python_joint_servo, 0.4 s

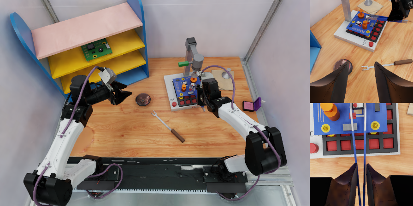R joints 18 78 50 -12 8 8, 359 -206 133, 75 11 -65, 13 -99 -2, 16. L joints -9 56 55 -13 46 9, 284 144 318, 57 -80 -18, -82 -58 1, 42. Camera -180 -12 966, 52 4 -85, 2 -100 -4
right.servo_j([0.315, 1.365, 0.871, -0.213, 0.137, 0.133])
right.gripper.move(0.016)
left.servo_j([-0.152, 0.974, 0.960, -0.219, 0.796, 0.164])
left.gripper.move(0.042)

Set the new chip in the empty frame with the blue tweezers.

right.servo_j([0.321, 1.382, 0.877, -0.218, 0.152, 0.131])
right.gripper.move(0.009)
